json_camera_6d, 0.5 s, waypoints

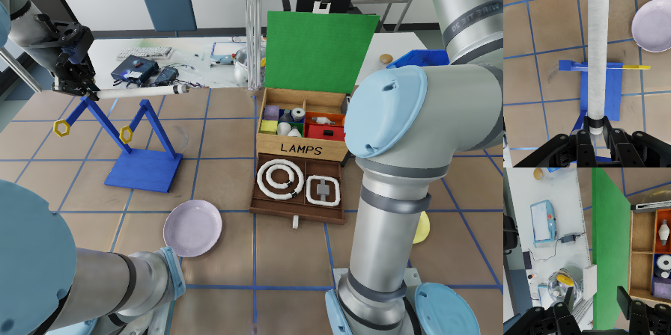R 219 -517 668, 8 15 98, -13 98 -14, 60. L -420 -198 590, 6 41 91, -10 91 -41, 19. Camera 750, -2 -55 -83
{"right": {"position": [0.219, -0.517, 0.668], "rotation": [0.988, 0.116, -0.099, -0.130, 0.981, -0.142], "gripper": 0.060}, "left": {"position": [-0.420, -0.198, 0.590], "rotation": [0.992, 0.069, -0.101, -0.105, 0.908, -0.405], "gripper": 0.019}}

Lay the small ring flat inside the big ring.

{"right": {"position": [0.219, -0.517, 0.668], "rotation": [0.988, 0.115, -0.100, -0.129, 0.981, -0.142], "gripper": 0.060}, "left": {"position": [-0.307, -0.133, 0.551], "rotation": [0.992, 0.072, -0.099, -0.111, 0.869, -0.482], "gripper": 0.000}}
